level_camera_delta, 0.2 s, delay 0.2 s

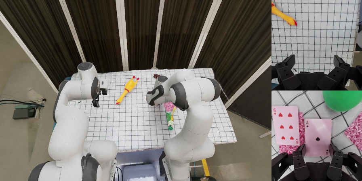R 160 1187 655, -5 100 2, 87 5 -49, 52. L -242 912 517, 0 100 0, 3 0 -100, 85. Camera 1210, 0 84 54, 100 0 0

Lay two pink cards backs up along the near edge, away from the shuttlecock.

R501495503500500500483
